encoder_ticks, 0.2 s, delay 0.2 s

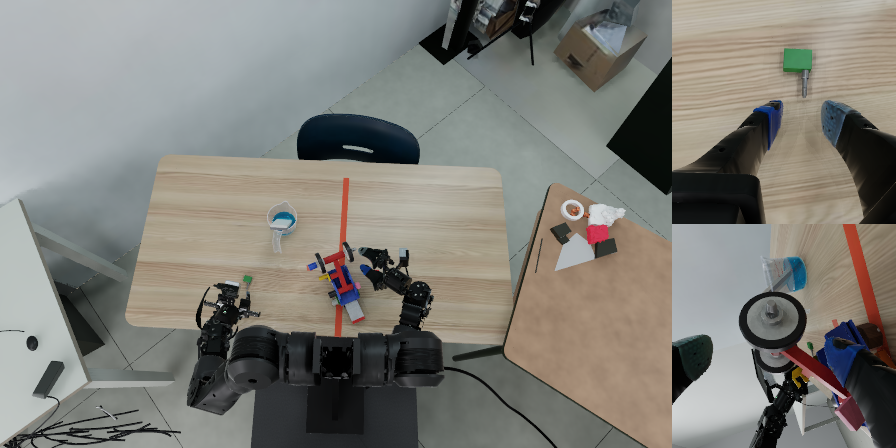R joints 0 -1 21 71 78 8 -69, 292 -69 129, 58 77 -26, -28 -10 -95, 82. L joints 25 -35 0 69 -25 -20 -1, 205 296 32, 69 -14 -71, -20 -98 -1, 27. Camera -41 -6 1324, 35 1 -94, 2 -100 -1
2043,2038,2286,2853,2937,2141,1262,82,2329,1648,2051,2830,1761,1824,2036,27

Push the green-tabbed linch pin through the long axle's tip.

2043,2038,2286,2853,2937,2141,1262,83,2274,1660,2079,2776,1782,1811,2020,27
